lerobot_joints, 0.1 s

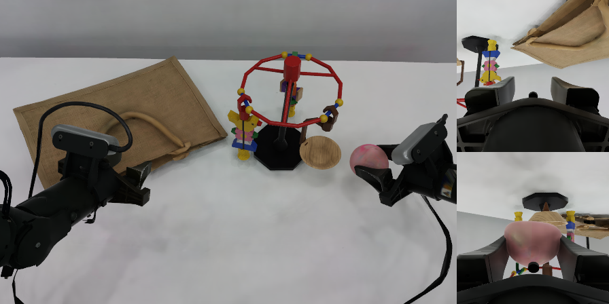R joints -23 112 -35 -72 -51 20, 361 -232 120, 60 61 -52, -71 71 0, 54. L joints -24 83 -20 -4 -25 4, 312 179 183, 77 -30 -56, 36 93 -1, 49. Camera 4 1 698, 54 4 -84, 3 -100 -2
{"right_j1.pos": -22.7, "right_j2.pos": 111.6, "right_j3.pos": -34.5, "right_j4.pos": -72.5, "right_j5.pos": -50.7, "right_j6.pos": 19.8, "right_grip.pos": 54, "left_j1.pos": -24.0, "left_j2.pos": 82.6, "left_j3.pos": -20.4, "left_j4.pos": -4.0, "left_j5.pos": -24.6, "left_j6.pos": 4.5, "left_grip.pos": 49}

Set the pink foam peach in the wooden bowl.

{"right_j1.pos": -21.1, "right_j2.pos": 109.2, "right_j3.pos": -32.6, "right_j4.pos": -72.1, "right_j5.pos": -49.7, "right_j6.pos": 20.7, "right_grip.pos": 50, "left_j1.pos": -24.0, "left_j2.pos": 82.6, "left_j3.pos": -20.4, "left_j4.pos": -4.0, "left_j5.pos": -24.6, "left_j6.pos": 4.5, "left_grip.pos": 51}
